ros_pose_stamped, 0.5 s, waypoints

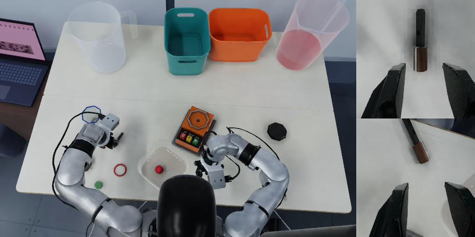R 182 -70 75, -34 12 -93, -23 95 21, 35. L 302 262 43, 19 -19 -96, -46 -88 8, 35. Camera -16 21 990, 41 1 -91, 5 -100 1
right_pose: {position: {x: 0.1823, y: -0.0701, z: 0.0750}, orientation: {x: 0.134, y: -0.973, z: -0.087, w: 0.165}}
right_gripper: {position: 0.0350}
left_pose: {position: {x: 0.3023, y: 0.2623, z: 0.0426}, orientation: {x: 0.964, y: -0.230, z: 0.117, w: 0.070}}
left_gripper: {position: 0.0350}

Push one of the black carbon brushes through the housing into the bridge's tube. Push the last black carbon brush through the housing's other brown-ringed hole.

right_pose: {position: {x: 0.1497, y: -0.0651, z: 0.0418}, orientation: {x: 0.329, y: -0.927, z: 0.050, w: 0.172}}
right_gripper: {position: 0.0344}
left_pose: {position: {x: 0.3022, y: 0.2625, z: 0.0425}, orientation: {x: 0.964, y: -0.230, z: 0.117, w: 0.070}}
left_gripper: {position: 0.0345}
